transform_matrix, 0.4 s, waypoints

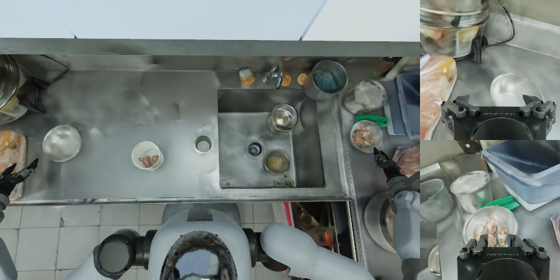R 325 -779 125, 76 -19 -63, -40 -89 -21, 35. L 287 697 154, 78 0 -62, 17 -96 21, 101. Camera 152 -5 1147, 21 -3 -98, -1 -100 3
right matrix: 0.520 -0.398 0.756 0.325 -0.412 -0.892 -0.186 -0.779 0.748 -0.214 -0.628 0.125; gripper: 0.035
left matrix: 0.602 0.166 0.781 0.287 0.267 -0.964 -0.002 0.697 0.752 0.210 -0.625 0.154; gripper: 0.101

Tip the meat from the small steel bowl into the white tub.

right matrix: 0.473 -0.488 0.733 0.290 -0.459 -0.847 -0.268 -0.811 0.752 -0.209 -0.625 0.131; gripper: 0.034
left matrix: 0.602 0.166 0.781 0.287 0.267 -0.964 -0.001 0.697 0.752 0.209 -0.625 0.154; gripper: 0.102
